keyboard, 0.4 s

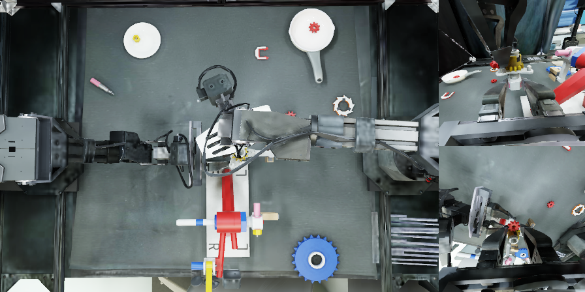R 27 669 53, -1 100 2, 91 1 40, 27. L 32 727 26, 100 -1 -1, -1 0 -100, 28. Camera 832, -1 100 6, 100 1 0

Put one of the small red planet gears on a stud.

R> x4 L> x28
